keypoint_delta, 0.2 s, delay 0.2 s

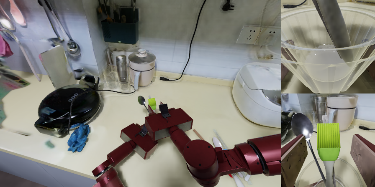R 61 389 387, -31 18 93, 95 0 32, 45. L 58 526 380, 65 26 71, 74 1 -68, 66. Base. Camera 550, 0 63 77, 100 0 0

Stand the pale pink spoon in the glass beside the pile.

R537481460508532494500532491 L500500500489500510511500489 B500500501
